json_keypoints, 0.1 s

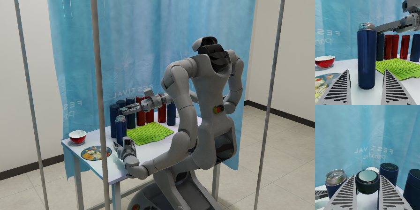R 489 167 206, 48 84 -24, 87 -49 0, 65. L 367 267 71, 90 -44 -8, -44 -90 1, 96. Camera -1006 1162 897, 72 -61 -34, -65 -76 0
{"right": {"points": [431.9, 66.0, 234.6, 452.5, 188.3, 205.9, 526.4, 146.2, 205.6]}, "left": {"points": [259.0, 319.2, 80.4, 341.2, 214.8, 71.4, 391.9, 318.8, 70.4]}}

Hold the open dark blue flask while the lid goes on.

{"right": {"points": [432.0, 66.0, 241.5, 468.7, 178.8, 212.7, 507.3, 157.6, 212.6]}, "left": {"points": [261.3, 319.7, 78.7, 343.5, 215.3, 70.4, 394.1, 318.7, 69.8]}}
